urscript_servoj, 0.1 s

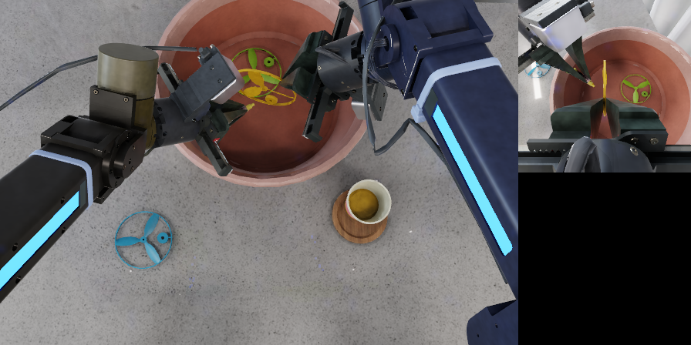R joints 13 138 120 -54 -32 126, 501 -40 204, 14 58 -80, 96 -29 -4, 4. L joints -15 127 80 -3 36 29, 478 24 157, 35 -70 -62, 86 50 -8, 8. Camera 252 -6 771, 22 0 -97, 0 -100 0
servoj([0.2321, 2.4067, 2.1010, -0.9417, -0.5653, 2.2022]) # right
rq_move(245) # right
servoj([-0.2540, 2.2123, 1.3882, -0.0529, 0.6252, 0.5145]) # left
rq_move(232) # left

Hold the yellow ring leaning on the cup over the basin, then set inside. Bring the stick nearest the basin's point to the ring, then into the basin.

servoj([0.2322, 2.4115, 2.0939, -0.9034, -0.5774, 2.2103]) # right
rq_move(255) # right
servoj([-0.2559, 2.2584, 1.4808, -0.0487, 0.6649, 0.5410]) # left
rq_move(255) # left
